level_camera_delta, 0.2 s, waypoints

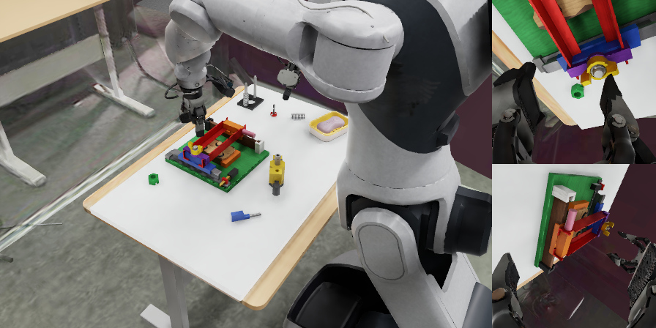R 120 729 1217, -36 60 -72, -9 -79 -61, 108. L -139 740 1053, 0 100 8, 49 7 -87, 56. Camera 883, 0 64 77, 100 0 0

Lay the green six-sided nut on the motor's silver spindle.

R498499501499501501501 L480500484498517506499
